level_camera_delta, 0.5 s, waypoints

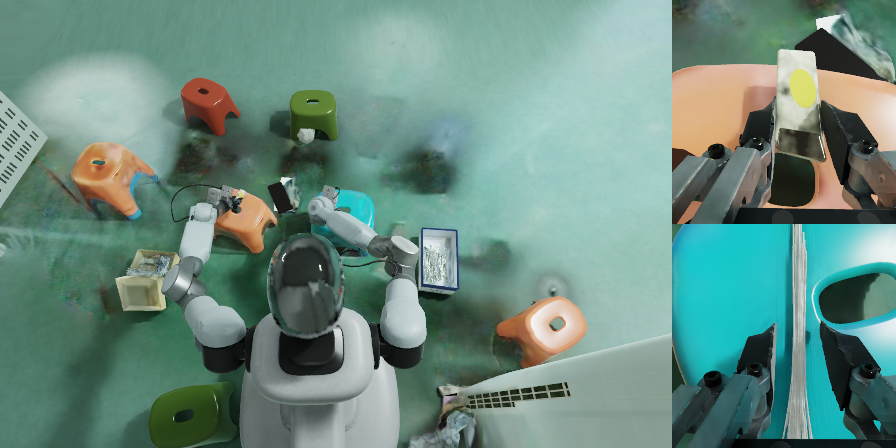R -4 1433 811, 14 87 48, 95 1 -30, 27. L -430 1443 880, 21 70 68, 95 1 -31, 28. Camera 1678, 1 89 46, 100 -1 0

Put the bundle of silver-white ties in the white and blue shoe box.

R501514503500500499499 L500500500500500500493
